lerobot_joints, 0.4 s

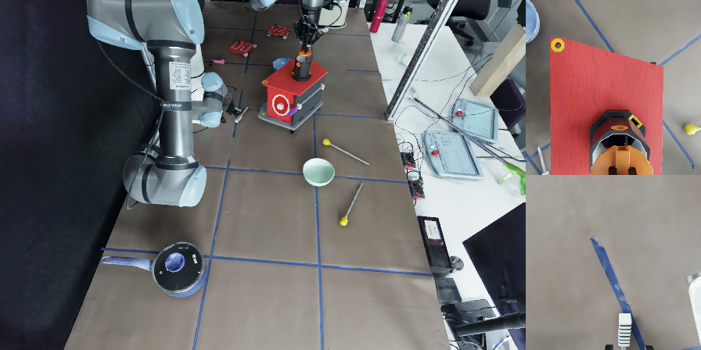R joints 5 -84 117 -54 85 197, 200 -126 81, 15 42 -89, -93 36 1, 30. L joints -44 -163 -88 -56 -120 -111, 505 -34 377, -2 -2 -100, 80 -59 0, 12. Camera 404 -1125 1024, -3 57 -82, 100 7 1
{"right_j1.pos": 4.5, "right_j2.pos": -84.0, "right_j3.pos": 117.4, "right_j4.pos": -53.9, "right_j5.pos": 84.7, "right_j6.pos": 197.2, "right_grip.pos": 34, "left_j1.pos": -43.8, "left_j2.pos": -163.5, "left_j3.pos": -88.1, "left_j4.pos": -56.3, "left_j5.pos": -120.4, "left_j6.pos": -110.9, "left_grip.pos": 13}

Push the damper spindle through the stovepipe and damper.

{"right_j1.pos": 4.5, "right_j2.pos": -84.0, "right_j3.pos": 117.4, "right_j4.pos": -53.9, "right_j5.pos": 84.7, "right_j6.pos": 197.2, "right_grip.pos": 34, "left_j1.pos": -43.3, "left_j2.pos": -162.7, "left_j3.pos": -88.0, "left_j4.pos": -57.3, "left_j5.pos": -120.1, "left_j6.pos": -111.2, "left_grip.pos": 0}
